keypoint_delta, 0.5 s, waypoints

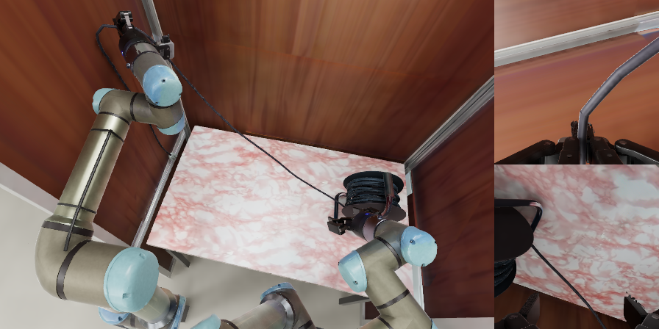R 302 842 297, -19 83 53, -94 0 -33, 87. L -345 450 695, -54 6 84, -19 96 -19, 7. Camera 1181, 0 87 50, 100 0 0

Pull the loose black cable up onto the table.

R500500500496500498504500501 L500489498501480502497493495
